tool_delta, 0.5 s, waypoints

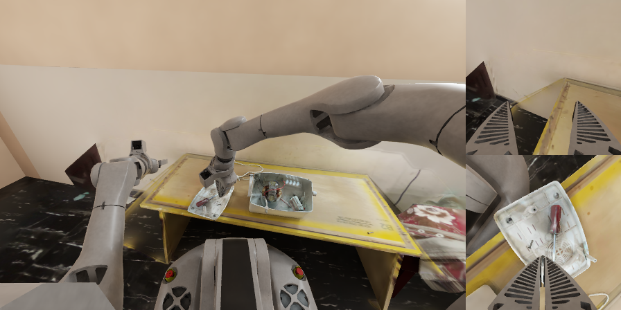R -43 547 624, -8 95 30, -63 -28 73, 5. L -365 456 730, -19 46 87, 98 0 21, 119. Base. Camera 607, 1 49 87, 100 -1 0

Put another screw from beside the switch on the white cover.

R504498511500500500495 L500500500 B500500500
